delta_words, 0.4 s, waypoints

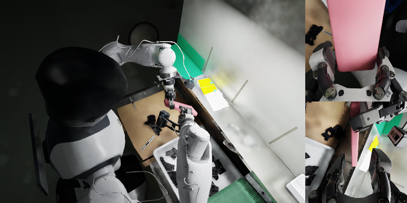R 141 690 394, -1 57 82, 26 -79 56, 47. L 97 733 467, 14 82 -56, -2 -56 -83, 81. Camera 1156, 0 83 55, 100 0 0

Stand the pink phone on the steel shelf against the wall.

R right 1 up 1 tipaway 0 close 1 L up 4 near 3 tipaway 0 close 40
